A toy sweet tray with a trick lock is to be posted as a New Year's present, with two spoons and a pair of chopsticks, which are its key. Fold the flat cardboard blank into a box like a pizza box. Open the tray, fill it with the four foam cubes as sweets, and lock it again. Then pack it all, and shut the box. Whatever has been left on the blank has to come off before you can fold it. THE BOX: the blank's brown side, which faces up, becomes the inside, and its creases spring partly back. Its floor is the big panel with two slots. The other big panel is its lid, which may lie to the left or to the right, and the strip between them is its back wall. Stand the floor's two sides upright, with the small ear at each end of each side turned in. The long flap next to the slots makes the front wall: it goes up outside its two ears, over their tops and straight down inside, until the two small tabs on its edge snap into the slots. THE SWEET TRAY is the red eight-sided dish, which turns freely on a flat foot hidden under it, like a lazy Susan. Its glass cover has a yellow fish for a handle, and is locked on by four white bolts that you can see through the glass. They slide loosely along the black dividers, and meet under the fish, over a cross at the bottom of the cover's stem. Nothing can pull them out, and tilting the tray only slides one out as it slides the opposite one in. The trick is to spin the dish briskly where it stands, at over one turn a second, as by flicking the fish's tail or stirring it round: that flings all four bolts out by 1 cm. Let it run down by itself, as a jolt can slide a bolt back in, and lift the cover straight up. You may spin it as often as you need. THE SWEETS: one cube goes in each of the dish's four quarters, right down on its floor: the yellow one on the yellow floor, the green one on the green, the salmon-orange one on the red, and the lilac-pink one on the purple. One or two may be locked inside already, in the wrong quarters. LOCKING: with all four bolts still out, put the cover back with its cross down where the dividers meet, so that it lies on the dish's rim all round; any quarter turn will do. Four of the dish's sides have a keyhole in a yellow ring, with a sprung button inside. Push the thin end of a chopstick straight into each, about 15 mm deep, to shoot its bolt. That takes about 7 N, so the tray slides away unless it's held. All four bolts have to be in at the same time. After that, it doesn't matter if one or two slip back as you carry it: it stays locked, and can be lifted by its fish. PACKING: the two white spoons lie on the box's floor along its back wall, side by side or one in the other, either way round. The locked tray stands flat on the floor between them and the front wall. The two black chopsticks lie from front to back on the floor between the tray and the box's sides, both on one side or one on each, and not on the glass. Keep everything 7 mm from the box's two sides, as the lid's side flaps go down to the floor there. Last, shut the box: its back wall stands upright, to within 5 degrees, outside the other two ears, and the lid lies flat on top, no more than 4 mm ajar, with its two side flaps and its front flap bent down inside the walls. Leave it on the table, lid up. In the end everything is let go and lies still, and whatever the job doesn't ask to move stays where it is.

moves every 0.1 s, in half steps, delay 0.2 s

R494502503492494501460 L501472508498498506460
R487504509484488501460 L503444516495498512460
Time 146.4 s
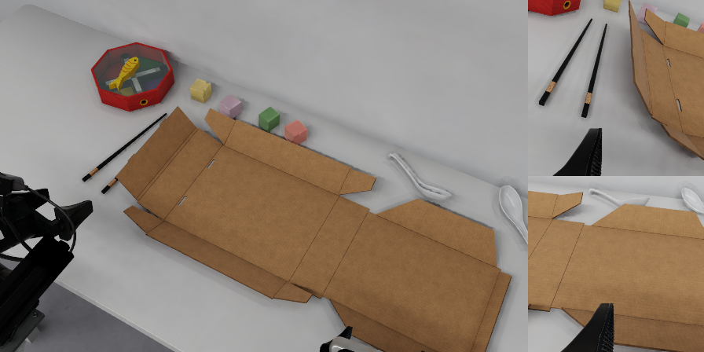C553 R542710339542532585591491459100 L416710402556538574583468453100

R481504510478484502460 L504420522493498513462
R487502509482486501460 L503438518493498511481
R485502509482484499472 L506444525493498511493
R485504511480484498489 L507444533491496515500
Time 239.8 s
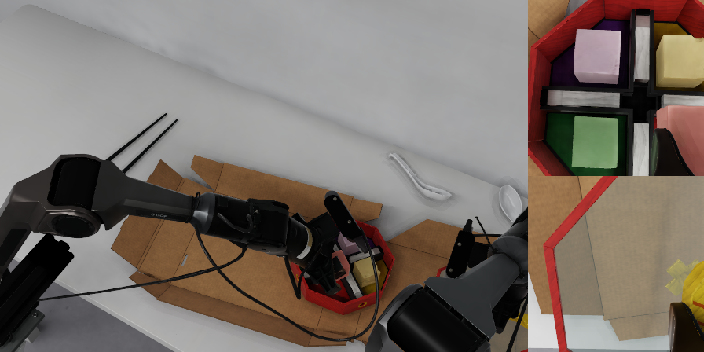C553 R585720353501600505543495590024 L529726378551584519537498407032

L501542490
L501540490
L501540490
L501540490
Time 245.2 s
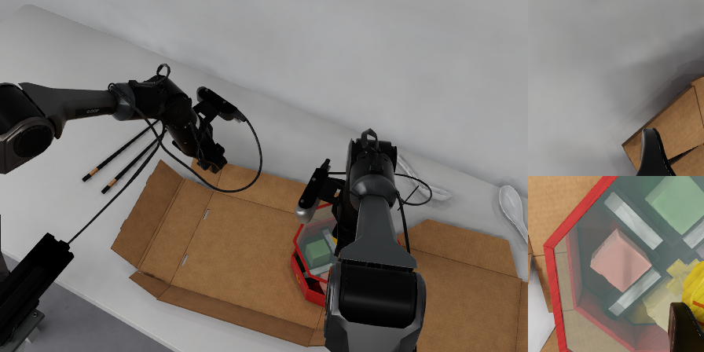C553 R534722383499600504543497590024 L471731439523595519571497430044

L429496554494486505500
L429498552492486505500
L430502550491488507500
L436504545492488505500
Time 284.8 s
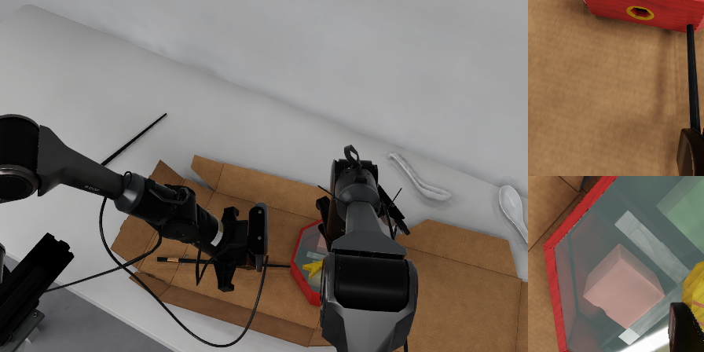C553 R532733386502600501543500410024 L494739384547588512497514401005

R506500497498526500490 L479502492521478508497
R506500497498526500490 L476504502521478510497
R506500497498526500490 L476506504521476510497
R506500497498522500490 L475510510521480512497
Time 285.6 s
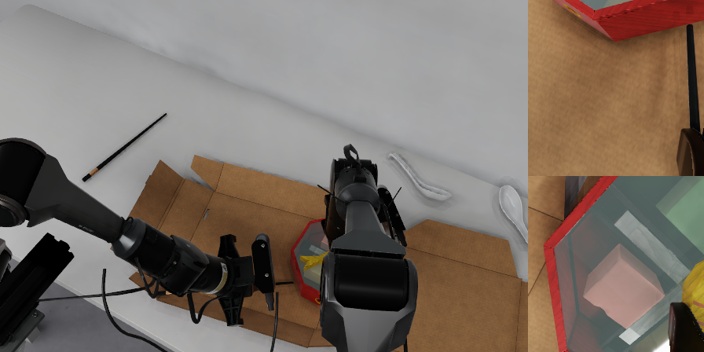C553 R532733386502600501520500402024 L495737374544585529510528405005

R504500498498548500490 L475514530509494509497
R506500499498548500490 L476512528509494509497
R508500499498548500490 L476512528509494509497
R508500499498548500490 L478512524507496509497
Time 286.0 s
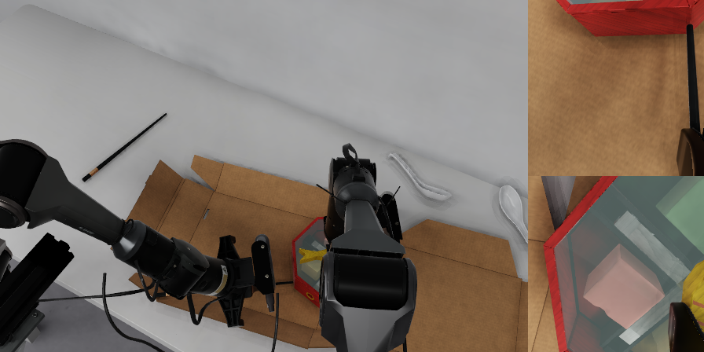C553 R531733386502600500496500400024 L495737374544584531511529405005

R508500499498548500490 L485510517503496506497
R508500499498548500490 L491506511
R508500499498548500490 L495504508
R508500499498546498490 L502502504
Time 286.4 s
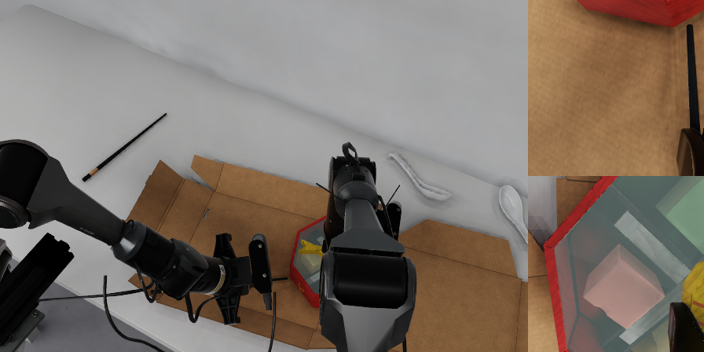C553 R532733386501600500473500404024 L493738376541585534511532406005

R508500499498544498490 L510500503
R508500497498534498490 L512500503
R508500497498520498490 L512496501
R506500497498508498490 L510496499
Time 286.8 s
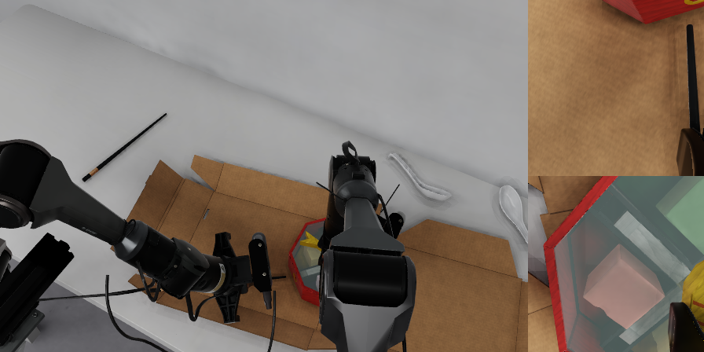C553 R532733386501600499448500414024 L492739378540585535511533406005

R508500497 L508494497
R508500497 L508494497
R508500497 L508494497
R508500497 L506496499
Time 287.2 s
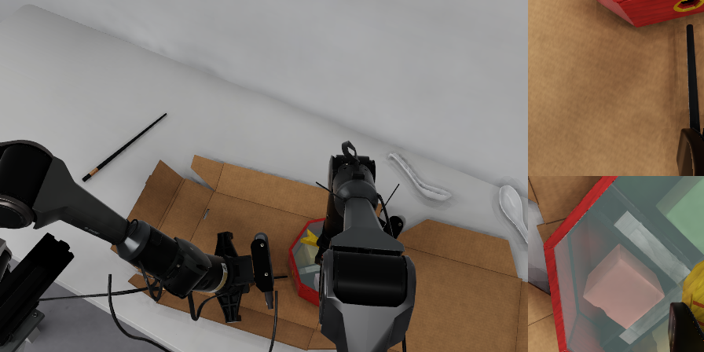C553 R532733386501600499446500416024 L493739378540585535510533406005

R508500497
R506500499
R506500499
R506500499
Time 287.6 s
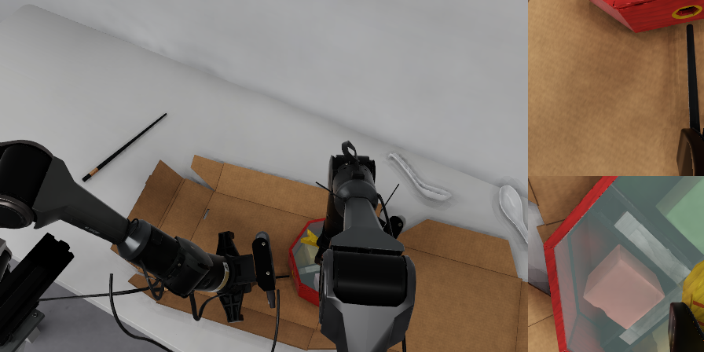C553 R532733386501600499445500416024 L494738378540585534511533406005

R506500499
R504500500
R504500500
hold
L504498500
L508496501
L510496501
L512498503
L512498503
L512498505
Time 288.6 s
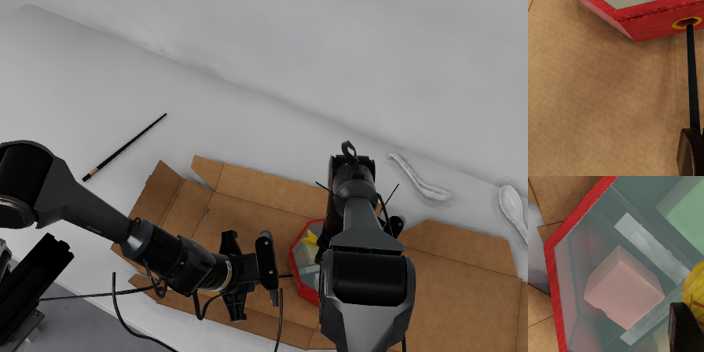C553 R532733386501600499446500416024 L495738378541585534511532406005

L520496504500502498497
L526492504
L530490502500504496497
R496500500 L526488504
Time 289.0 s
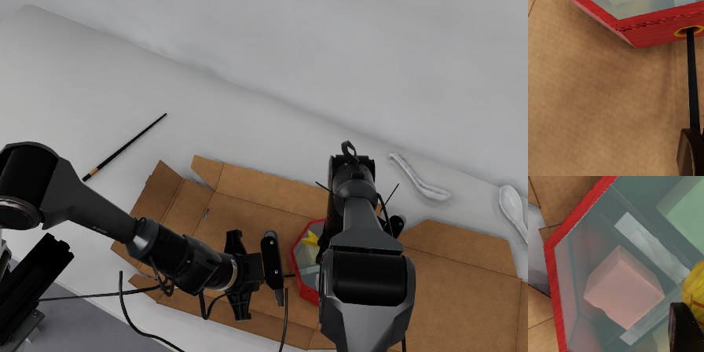C553 R533733386502600498446500416024 L497738378540585534510533406005

R494500500 L526486502501502492497
R492500499 L530486502499502492497
R492500499 L532484503499502490497
R492500499 L536482501499504490497
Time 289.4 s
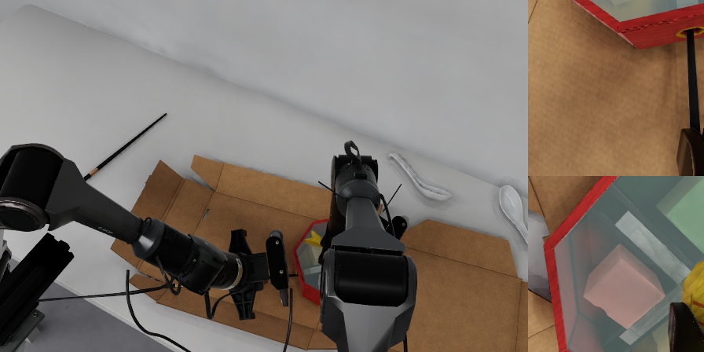C553 R534733386502600498445500416024 L499738378539585534510533406005

R494500500 L536480501499504490497
R494500500 L534480501499504490497
R494500500 L530480498499504490497
R494500500 L528480498499504490497
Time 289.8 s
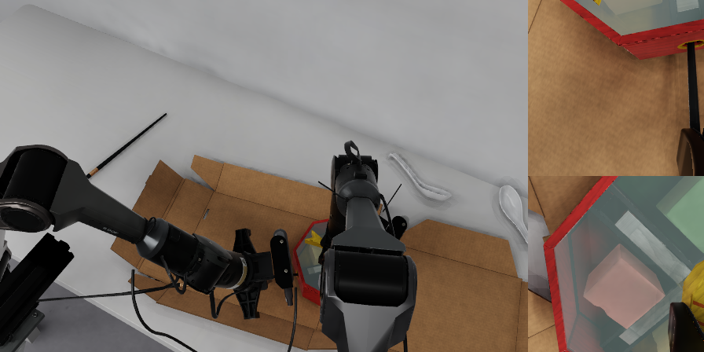C553 R534733386502600498445500416024 L500738379540585534510533406005

R494502500 L526480498499504490497
R496500500 L526480498499504490497
R496500500 L526480498499504490497
R496500500 L524482498499504490497
R496500500 L522482498499504490497
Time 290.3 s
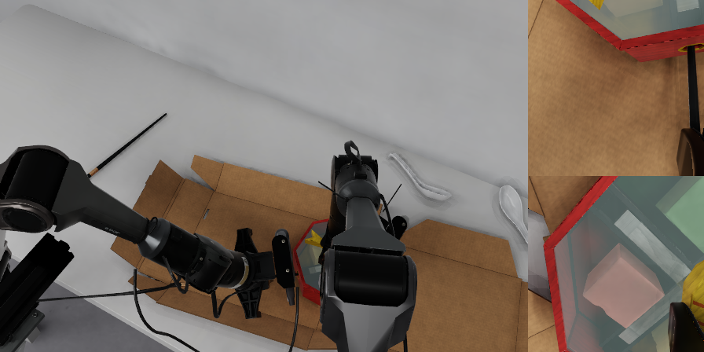C553 R534733386502600498445500416024 L501738379539585535510533406005

R496500500 L522482496497504490497
L522482496497504490497
L522482496499504490497
L520482496499504490497
L520482496497504490497
L520482496497504490497
L522482496499504490497
L520482496499504490497
L520482496497504490497
L499486494499502492497
L477490492499500494497
L461492491498498496497
L451494490
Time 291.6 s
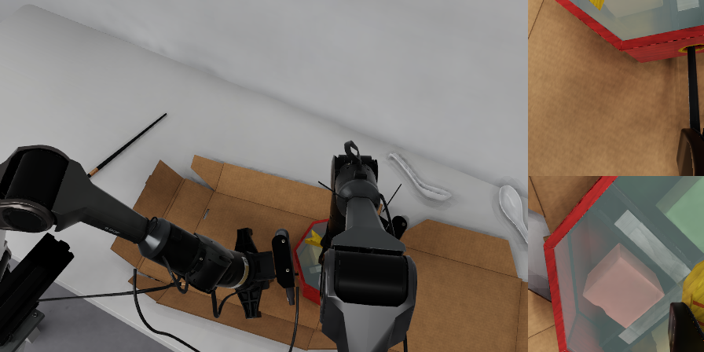C553 R534733386502600498445500416024 L500738379540585534510533406005

L461496489498502498497
R504502496 L463504487496506504497
R510502497 L488508477488516503497
R512502497 L504510470482524503497
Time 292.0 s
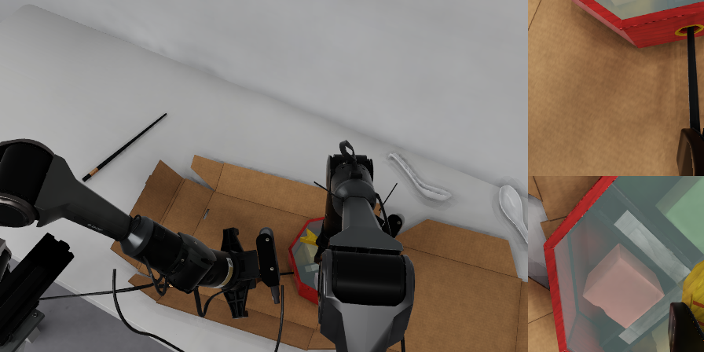C553 R531733387502600500446501416024 L495737378543584533511531406005

R512486497 L517512467476532500497
R510472497 L527508464472536498497
R508468497498490500490 L535506461472538496497
R506462500500476500490 L538506457472536494497
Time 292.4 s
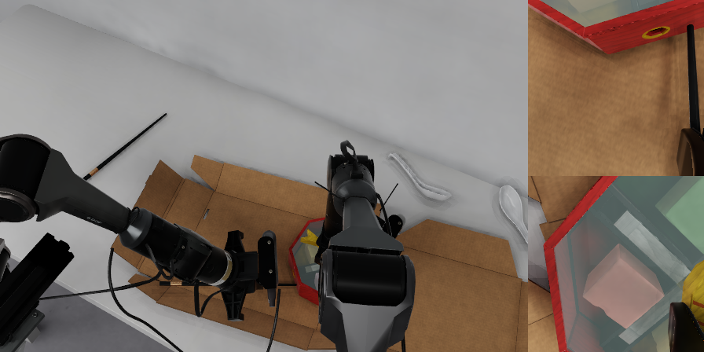C553 R532733386502600499446500416024 L497739375545587519498522403005

R501464506502480500490 L531504466481526492497
R499464510504478500490 L529502470483522493497
R499464514506476500490 L526502474482520495497
R501464514506474500490 L522504476482520497497
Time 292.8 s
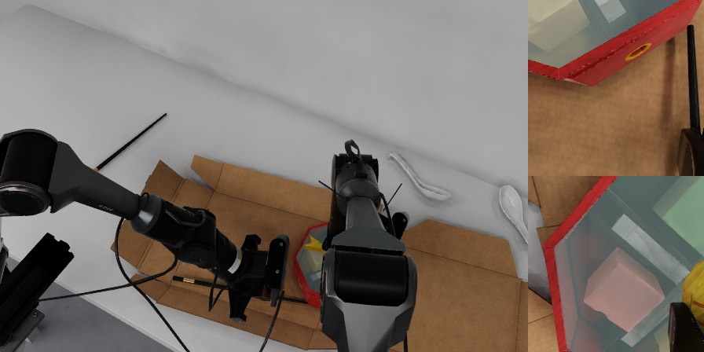C553 R533733384502600495456496411024 L503740370548588498480508402005

R503466514508478501490 L508512479486514501497
R503466514508488499490 L496520482490510505497
R505466516508494499490 L490526481491508507497
R505466514508498499490 L488530481491508507497
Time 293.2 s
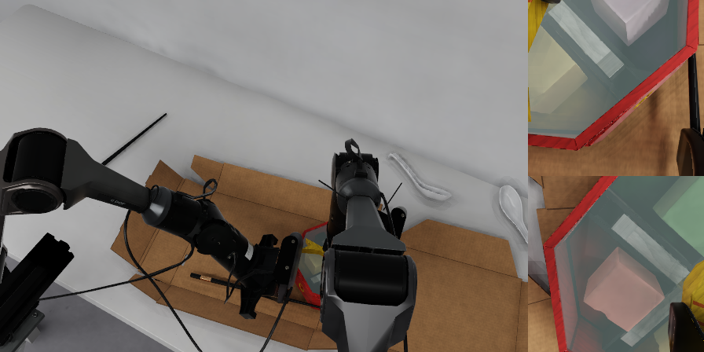C553 R533733384501600494465495406024 L508739368552585488472504404005

R505466514508498499490 L488532481491508507497
R505466516508498499490 L488530481491506507497
R505470514508498499490 L485524483491504507497
R503476510508498499490 L483518485493504507497
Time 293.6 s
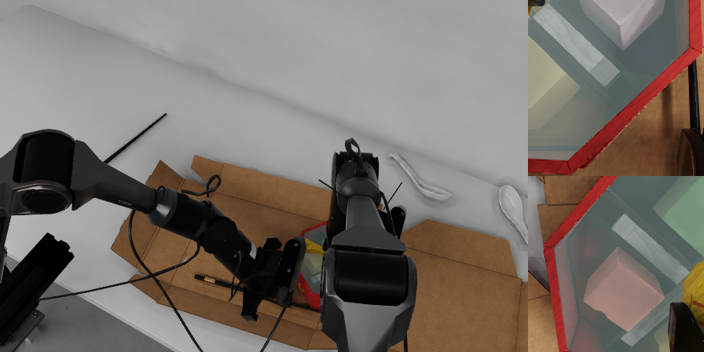C553 R533732385501600494466495406024 L509741368552584485469502405005

R503484506 L483514485495504508497
R502492502 L483514485495502508497
L481514484495502508497
L481514484495502508497
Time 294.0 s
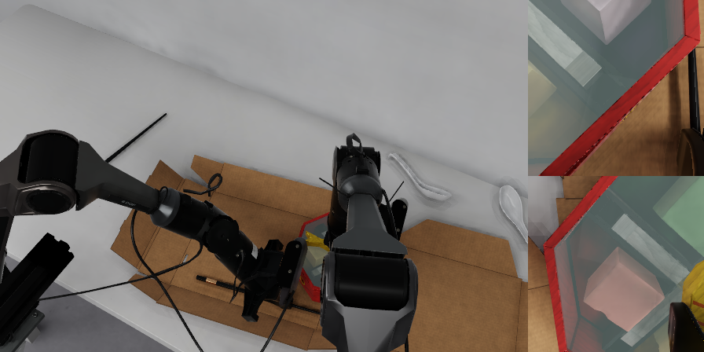C553 R533729386501600498467498406024 L509742368552584484468501405005

L483514487495502508497
L487512491496500506497
L491508493
L494504496
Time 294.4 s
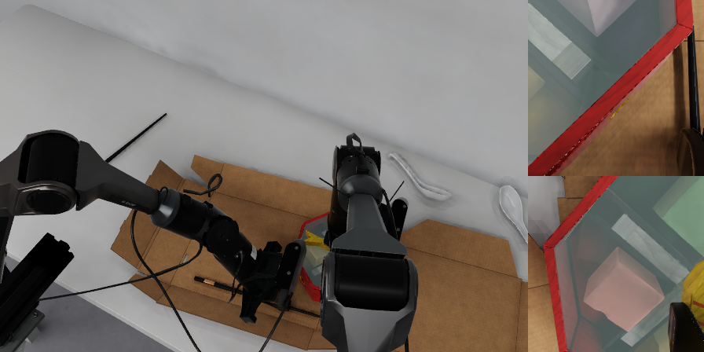C553 R533729386501600498467498406024 L508743367550585482467499405005

hold
hold
hold
L500498496
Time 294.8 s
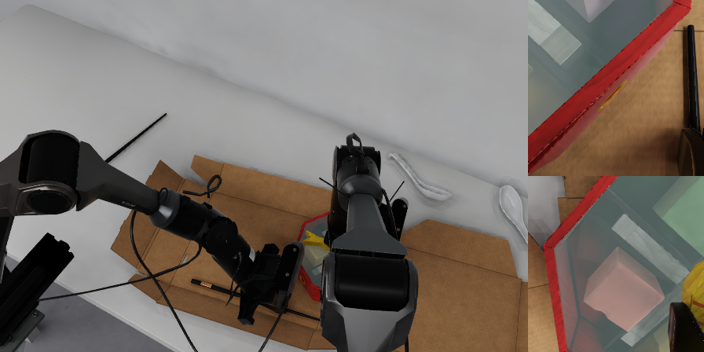C553 R533729386501600498467499406024 L507744366549585482468498405005

L499498494500502500497
L499498494
L498498496
L498498496
L498498496
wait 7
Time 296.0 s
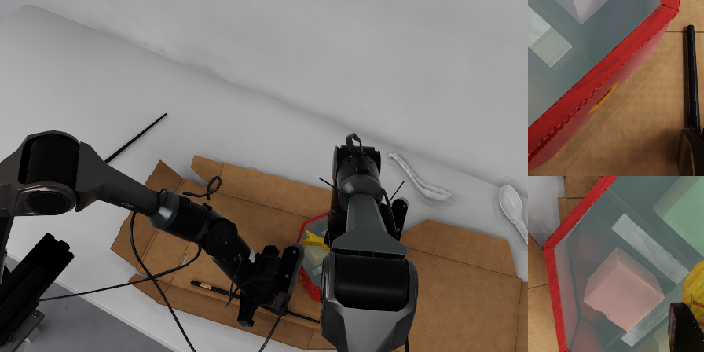C553 R533729386501600498467499406024 L507744365548585481468497405005

hold
L502498502500500498515
L502498502500500498515
L502498502500500498510
L502498502
L502500502
L502500504
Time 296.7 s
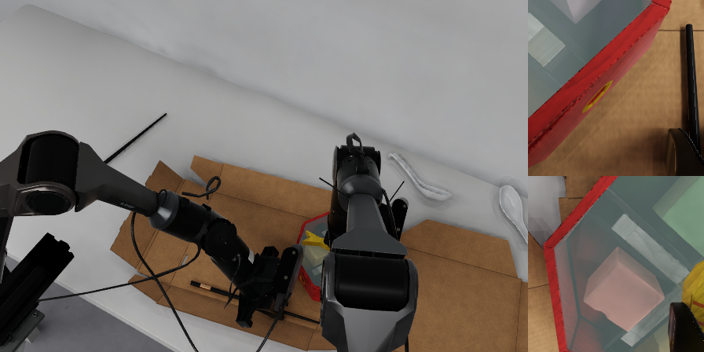C553 R533729386501600498467499406024 L507744365548585481467497406018

L493480507
L485462513
L462456523
L441460535
